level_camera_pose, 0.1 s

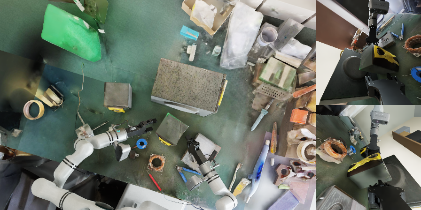R 134 1468 -53, -48 30 83, 22 -87 44, 0. L -27 1471 1, 84 47 27, -28 81 -52, 64. Camera 1592, 0 100 6, 100 0 0
R534867237452530583522413544000 L493868250584547527472581448064

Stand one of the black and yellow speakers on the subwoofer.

R533867236453530583522413544000 L494868251584547527472580447064
